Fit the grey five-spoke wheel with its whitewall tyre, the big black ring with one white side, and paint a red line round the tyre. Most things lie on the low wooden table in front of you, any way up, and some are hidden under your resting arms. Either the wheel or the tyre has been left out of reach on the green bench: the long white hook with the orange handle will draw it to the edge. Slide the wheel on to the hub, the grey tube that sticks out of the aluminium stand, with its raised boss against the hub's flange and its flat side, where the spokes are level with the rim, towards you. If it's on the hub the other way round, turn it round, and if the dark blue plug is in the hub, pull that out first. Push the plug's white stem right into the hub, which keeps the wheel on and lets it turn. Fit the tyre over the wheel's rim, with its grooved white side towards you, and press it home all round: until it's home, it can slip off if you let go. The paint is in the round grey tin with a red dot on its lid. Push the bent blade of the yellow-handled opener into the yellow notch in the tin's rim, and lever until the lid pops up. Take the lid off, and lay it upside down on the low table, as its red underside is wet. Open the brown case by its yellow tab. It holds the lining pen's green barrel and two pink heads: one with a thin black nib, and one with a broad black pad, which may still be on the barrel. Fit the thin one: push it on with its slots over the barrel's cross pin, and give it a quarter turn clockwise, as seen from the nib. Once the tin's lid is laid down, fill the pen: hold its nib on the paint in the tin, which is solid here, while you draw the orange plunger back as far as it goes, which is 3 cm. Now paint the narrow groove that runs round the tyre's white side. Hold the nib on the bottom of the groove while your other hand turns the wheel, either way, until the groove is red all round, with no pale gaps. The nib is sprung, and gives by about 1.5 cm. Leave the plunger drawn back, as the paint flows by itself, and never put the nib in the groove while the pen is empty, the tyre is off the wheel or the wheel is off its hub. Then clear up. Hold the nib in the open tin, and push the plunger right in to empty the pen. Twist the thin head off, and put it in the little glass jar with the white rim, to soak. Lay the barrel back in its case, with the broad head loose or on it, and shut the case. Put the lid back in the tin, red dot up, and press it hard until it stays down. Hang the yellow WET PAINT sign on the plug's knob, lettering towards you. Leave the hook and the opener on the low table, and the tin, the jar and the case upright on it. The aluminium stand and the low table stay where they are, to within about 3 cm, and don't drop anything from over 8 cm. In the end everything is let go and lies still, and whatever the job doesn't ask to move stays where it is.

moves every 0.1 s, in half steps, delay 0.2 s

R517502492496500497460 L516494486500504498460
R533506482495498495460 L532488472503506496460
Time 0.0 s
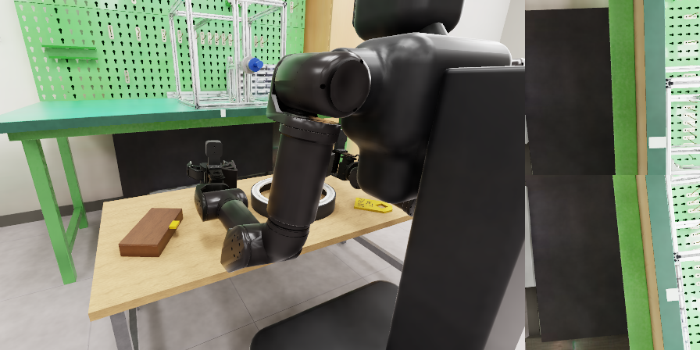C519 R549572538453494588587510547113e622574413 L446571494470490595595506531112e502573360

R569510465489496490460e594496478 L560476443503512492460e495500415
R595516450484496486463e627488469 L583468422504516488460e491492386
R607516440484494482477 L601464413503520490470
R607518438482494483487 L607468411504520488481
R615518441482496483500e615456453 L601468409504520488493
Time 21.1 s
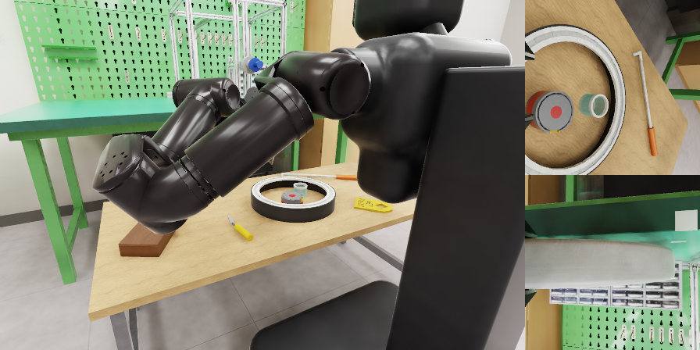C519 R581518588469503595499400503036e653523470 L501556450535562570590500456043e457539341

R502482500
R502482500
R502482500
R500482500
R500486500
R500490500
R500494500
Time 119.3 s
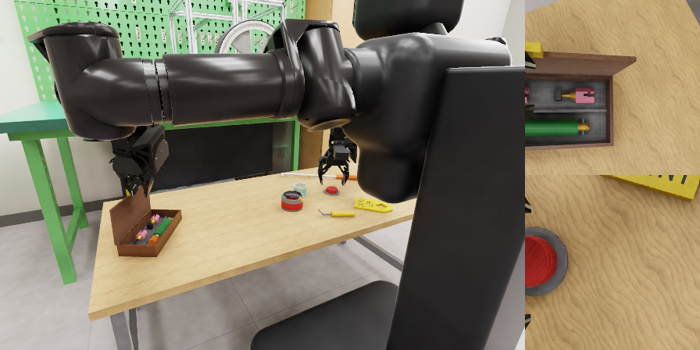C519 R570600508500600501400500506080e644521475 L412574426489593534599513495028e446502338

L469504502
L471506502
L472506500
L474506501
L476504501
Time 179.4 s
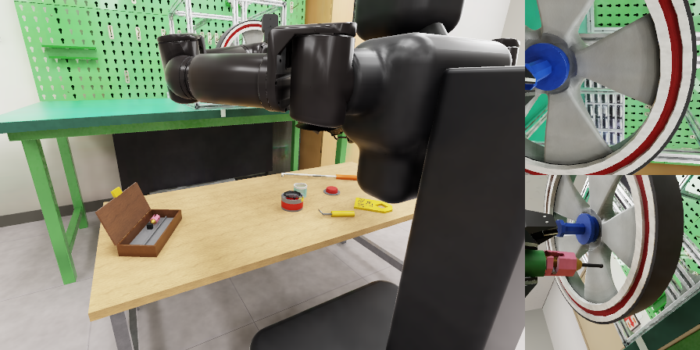C519 R518512514417457536445577467022e644507478 L498484526486500599599499514004e458495399

L497504506
L499504508
L499504508
L497504506
L495506507
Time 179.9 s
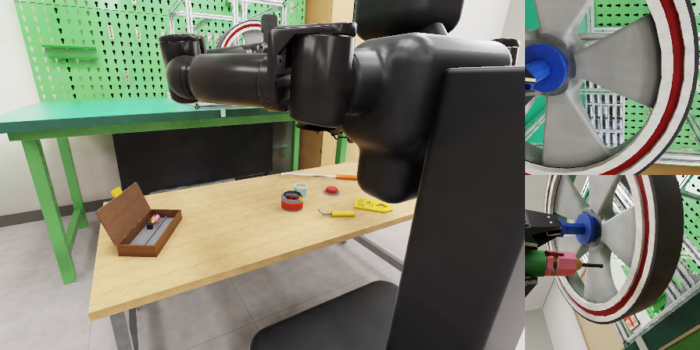C519 R518512514417457536445577467022e644507478 L498484527486500599599499514004e458495400

L493506507
L491506509
L489508509
L489508509
L489508509
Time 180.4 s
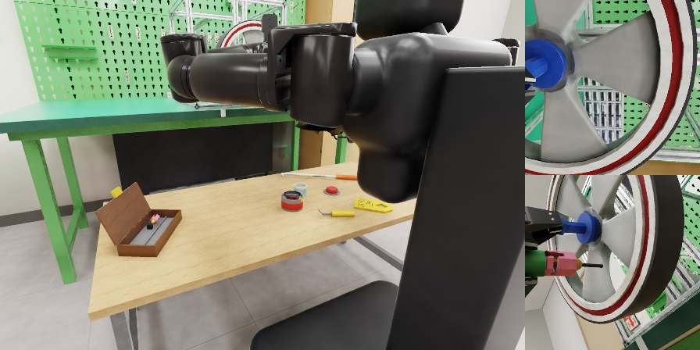C519 R518512514417457536445577467022e644507478 L499484528487499599599500513004e458495400

L500500500500500500500
L500500500
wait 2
R501516490491502495490 L502508468
R503532480479502491490 L509512437
R506564454458500482490 L504526408498506500500
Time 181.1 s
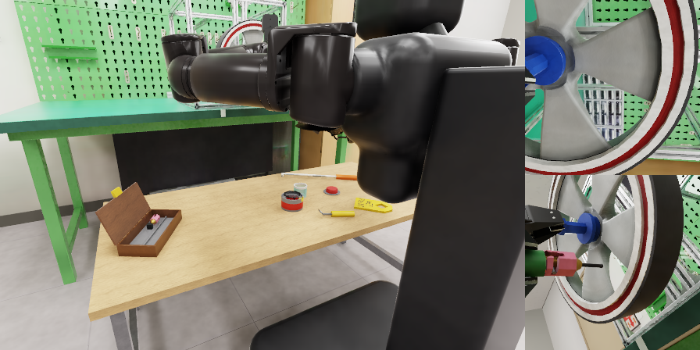C519 R518513514417458538446577465022e645507478 L499484527486499599599500514004e457496397

R508588439443502474490 L494538392498508500500
R508598422437500471490 L481544386498506500500
R509596418437500473490 L483546387498508500500
R510594423437502473490 L481546386498508500500e469532383
R510594423437502473490 L481548388498506500500e478528376
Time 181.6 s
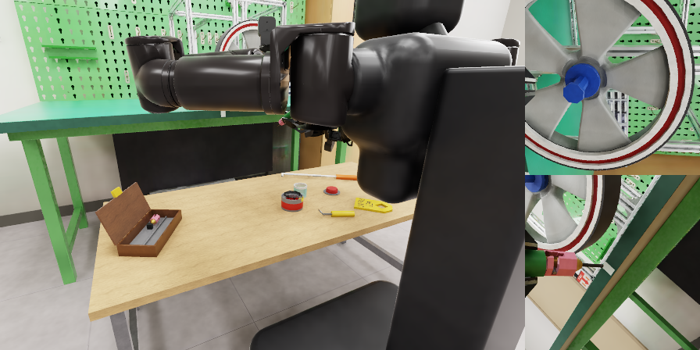C519 R520536501414500551459561432022e649507476 L496492501491500600600500509004e448499377

R508594422437500473490 L483546389498506500500
R508594422435500473490 L484546391498506500500
R510592429437502471490e481520506 L487536419
R507588430439502474490e477524505 L493530447496504499500
R505564450456502482490 L498516473
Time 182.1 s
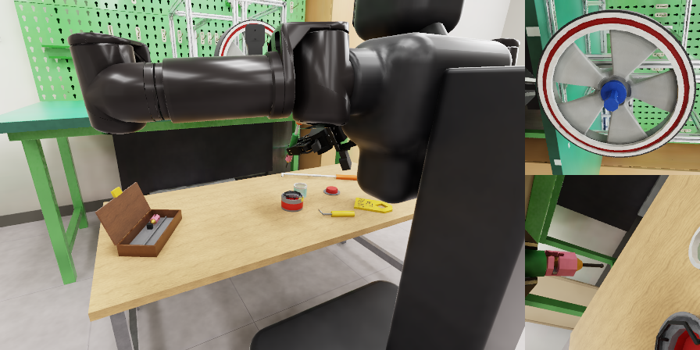C519 R523562482422550538468521407022e647507477 L491501475495500600600501505004e444502349

R504544470471502488490 L499508490
R502522486487500494490 L502504498
R501508496 L502504500
L502504500
L502504500
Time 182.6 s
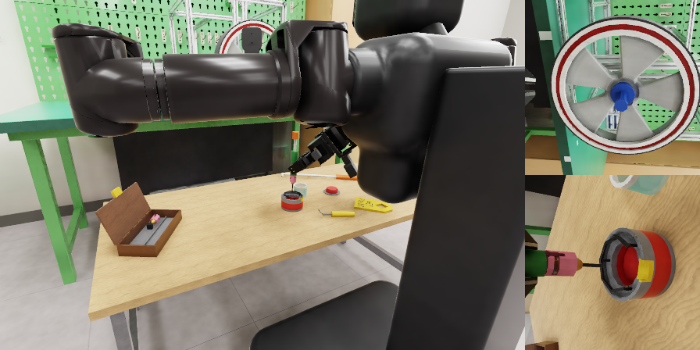C519 R524572474428564525468501405022e644510477 L490502472497501600600501503004e445502343

L502504498
L502504498
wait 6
L520514499490504501500
L539526495480508501500
L578542490463518505500
L603556486451526507500
L617554483449528507500
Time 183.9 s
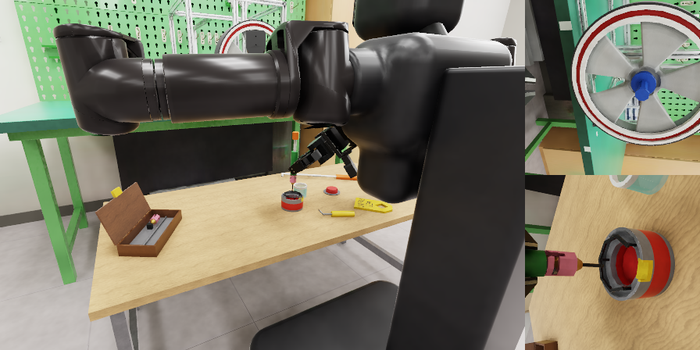C519 R524572474428565525468501405022e644510477 L498512470503519598600500497004e445501348

L611554489449526507500
L583538495463522507500
L557524500475514507500
L524512501487506504500e509500542
L508502503e504506517
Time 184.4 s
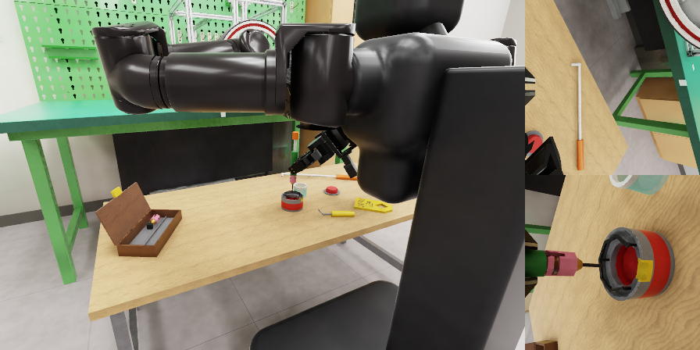C519 R524572474428565525468501405022e644510477 L523525466520556580597499476004e445497368

L497498504
hold
L498498502
L498498502
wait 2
R500512500 L501508510
R500526500 L504520517
R500534498 L507532521
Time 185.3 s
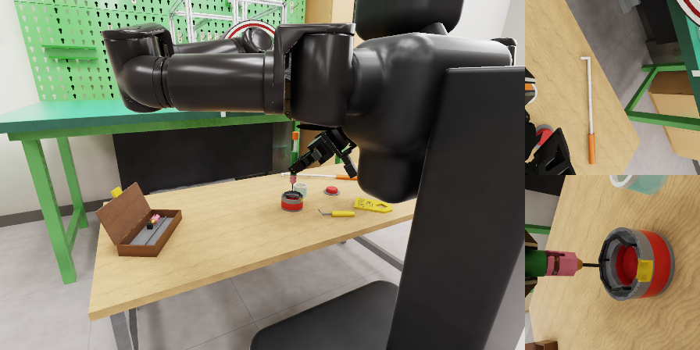C519 R524572474428564525469502405022e644511477 L524526467520557579597500475004e446497373

R501536496 L507538523
R500536498 L507540523
R502536498 L509540521
R502534498 L509542519
R501530496 L508544517
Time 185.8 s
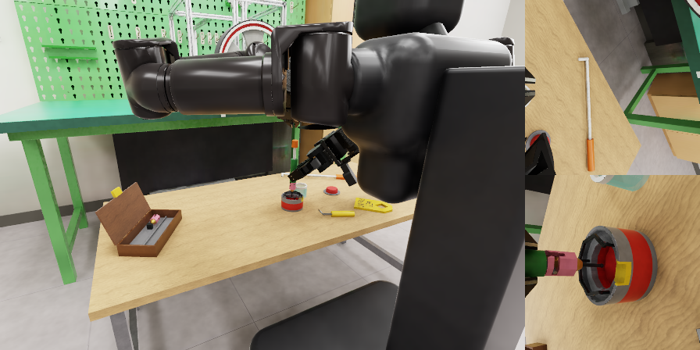C519 R524581475428564525468502405022e643514477 L525534473520557580597501475004e447501377

R500518498 L505548509
R500508498 L504550503
L502548498
L503544496
L503526496
